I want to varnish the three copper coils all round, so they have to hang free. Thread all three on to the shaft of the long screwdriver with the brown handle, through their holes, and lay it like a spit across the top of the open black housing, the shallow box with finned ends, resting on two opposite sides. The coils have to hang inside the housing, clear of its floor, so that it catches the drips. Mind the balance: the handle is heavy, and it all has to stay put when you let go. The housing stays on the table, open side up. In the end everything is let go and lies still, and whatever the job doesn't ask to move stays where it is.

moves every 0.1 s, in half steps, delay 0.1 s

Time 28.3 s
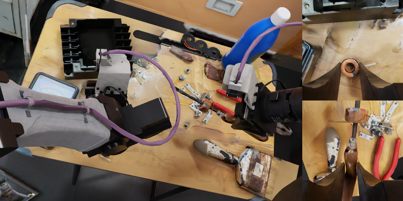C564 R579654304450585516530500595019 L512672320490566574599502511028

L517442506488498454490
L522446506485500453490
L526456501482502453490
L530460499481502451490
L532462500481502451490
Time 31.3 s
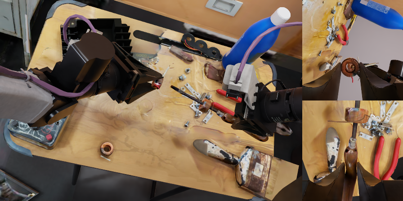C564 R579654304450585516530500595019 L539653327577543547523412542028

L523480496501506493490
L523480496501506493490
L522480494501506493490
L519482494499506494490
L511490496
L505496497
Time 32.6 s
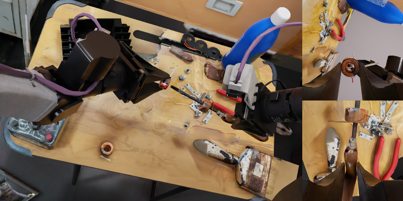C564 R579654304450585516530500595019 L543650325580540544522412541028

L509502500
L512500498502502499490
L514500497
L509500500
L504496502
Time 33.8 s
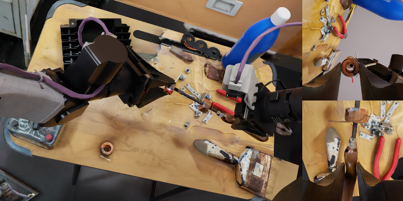C564 R579654304450585516530500595019 L546651324581541541523412541028

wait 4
L504502500
L510502497500502500490
L520502491500506500490
L532502487500508500490
L540502482500510500490
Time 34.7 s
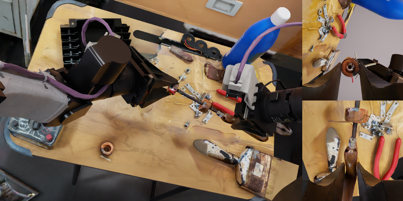C564 R579654304450585516530500595019 L548651323582540541523412540028

L544504480500510500490
L545506479500510500490
L544508480500510500490
L534506483500508500490
L527506487500506500490
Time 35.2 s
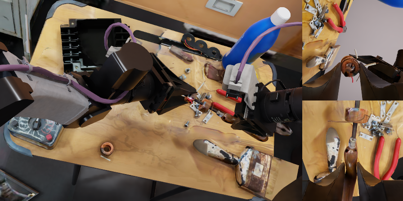C564 R579654304450585516530500595019 L558651320585539535525411538028

L514504492
L505504497
hold
hold
L500502500501500502529
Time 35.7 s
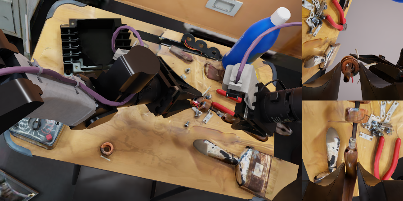C564 R579654304450585516530500595019 L561652318586539533526411537028

L500502500501500502529
L500502500501500502520
hold
hold
hold
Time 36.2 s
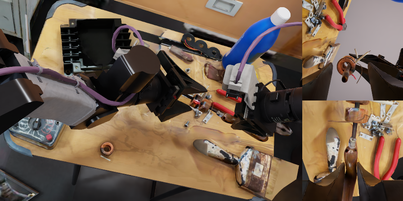C564 R579654304450585516530500595019 L561652318586539533526411537056

L484498493
L469490485
L454486480511504515500
L441480476519506526500
L440470479531508531500
L440474479537510532500
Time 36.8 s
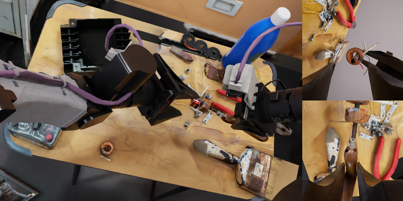C564 R579654304450585516530500595019 L555651315582548532537414534056

L438486475539510536500
L438496471538512538500
L436502472538510538500
L436504472540510537500
L434508473540510539500
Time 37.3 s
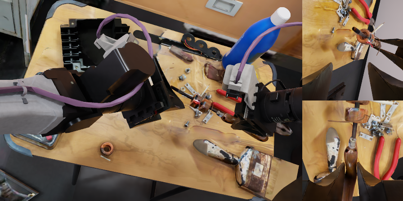C564 R579654304450585516530500595019 L544648309571560537560421514056

L432514474539508540500
L433518478539508540500
L434520480537508541500
L435524482538506543500
L435526482537506541500
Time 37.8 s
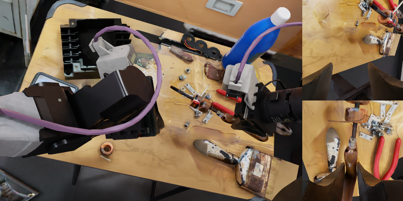C564 R579654304450585516530500595019 L534650302558569545579439492056

L437530485537506541500
L437532490538504543500
L440534492538504543500
L444536495537504541500
L455528505528500530500
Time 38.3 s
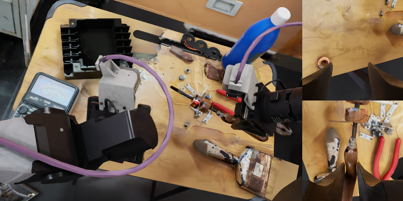C564 R579654304450585516530500595019 L526654296544571555590465474056

L458532507527500531500
L460538507525500532500
L462540501523500533500
L466530505518498524500
L470524508515498519500
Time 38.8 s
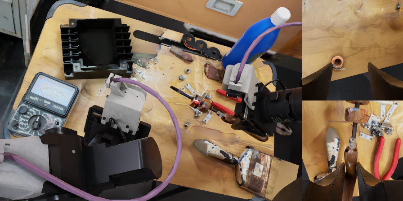C564 R579654304450585516530500595019 L522658295534569564593485467056

L473524509514498517500
L474528508513500518500
L475530505513500518500
L475528505514500517500
L478522506512500514500
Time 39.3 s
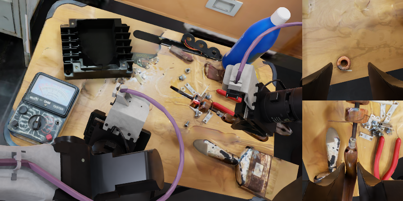C564 R579654304450585516530500595019 L521661295529567568594496465056

L479516507509498511500
L479512507507496508500
L480512505506498506500
L481510504503498505500
L481510504503498505500
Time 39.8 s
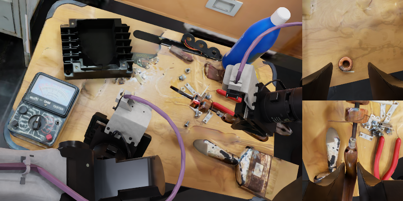C564 R579654304450585516530500595019 L520662296527566571594500465056

L486508503
L488506502
L494502501
hold
hold
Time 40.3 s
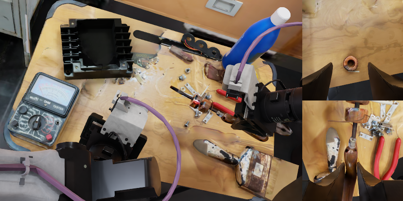C564 R579654304450585516530500595019 L518663296525565572594503465056

hold
L502510503
L502522508
L499532507
L496538505
L495532503
